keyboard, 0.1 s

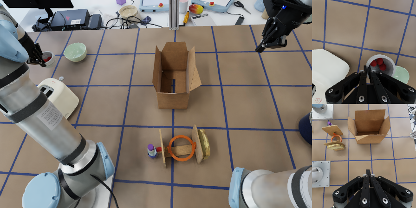R 326 464 467, -26 97 2, 8 0 100, 0. L -630 628 619, 0 100 0, -11 0 99, 8. Camera 775, -7 87 49, 100 8 0

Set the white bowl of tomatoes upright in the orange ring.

R> x1 L> d1 r6 s1 x8
